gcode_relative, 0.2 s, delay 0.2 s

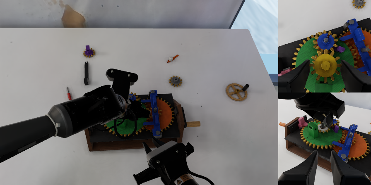R 165 -42 147, 79 43 -44, 47 -88 -2, 23. L 282 31 140, 43 -13 -89, -29 -96 0, 55. Camera 2 4 683, 52 -3 -85, -2 -100 2

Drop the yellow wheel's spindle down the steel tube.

T1 G91 G1 X0.0 Y0.0 Z0.0 A0.0 B0.0 C0.0 S23.9
T2 G91 G1 X-0.2 Y0.0 Z-3.5 A0.0 B0.0 C0.0 S44.7
